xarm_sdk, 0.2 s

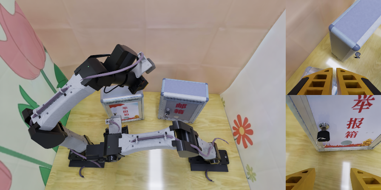R 94 143 155, 78 11 -61, 14 -99 1, 42. L 224 17 351, 39 -57 -72, -82 -57 0, 3. Camera -163 1 873, 53 3 -85, 3 -100 -2
right.set_servo_cartesian([93.6, 142.6, 154.7, 179.5, -52.1, 8.5])
right.set_gripper_position(383)
left.set_servo_cartesian([224.3, 17.3, 350.6, 179.7, -43.9, -55.0])
left.set_gripper_position(30)

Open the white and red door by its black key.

right.set_servo_cartesian([114.8, 153.8, 160.7, 178.1, -58.0, 8.1])
right.set_gripper_position(380)
left.set_gripper_position(23)
